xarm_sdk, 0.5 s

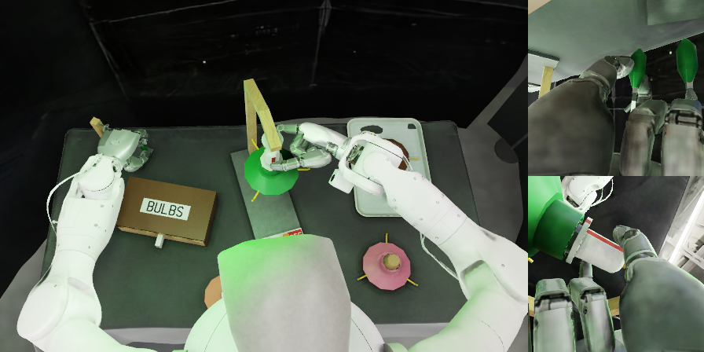R 460 3 326, -28 91 -31, -95 -22 20, 45, tips -52 -67 200, -49 -122 200, -26 -78 97, -6 -80 91, 13 -86 81. L 610 346 94, 37 -18 -91, 93 15 35, 12, tips -41 86 191, -43 108 193, -25 79 97, -4 81 92, 15 86 82. Camera 48 38 1169, 40 -2 -92, -3 -100 0
right.set_servo_cartesian([459.8, 3.1, 326.2, 146.9, 68.3, -107.9])
right.set_gripper_position(406)
right.move_thumb(-52.5, -67.4, 199.8)
right.move_index(-49.1, -122.4, 199.6)
right.move_middle(-25.7, -77.6, 96.6)
right.move_ring(-5.6, -80.4, 90.6)
right.move_little(13.1, -86.4, 80.6)
left.set_servo_cartesian([609.8, 345.7, 93.6, 159.2, 13.0, 94.5])
left.set_gripper_position(111)
left.move_thumb(-41.0, 86.1, 191.2)
left.move_index(-42.7, 108.5, 192.7)
left.move_middle(-24.8, 78.6, 97.2)
left.move_ring(-3.9, 80.8, 92.5)
left.move_little(14.8, 85.6, 81.9)

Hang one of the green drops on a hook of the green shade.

right.set_servo_cartesian([459.9, 3.0, 326.2, 146.9, 68.3, -108.1])
right.set_gripper_position(425)
right.move_thumb(-52.3, -67.9, 199.8)
right.move_index(-48.7, -121.6, 199.5)
right.move_middle(-25.6, -77.5, 96.7)
right.move_little(13.0, -86.5, 80.5)
left.set_servo_cartesian([599.3, 325.5, 116.2, 159.2, 13.1, 94.4])
left.set_gripper_position(37)
left.move_thumb(-41.2, 85.8, 191.3)
left.move_index(-42.8, 108.6, 192.8)
left.move_middle(-24.8, 78.5, 97.3)
left.move_little(14.7, 85.7, 81.8)
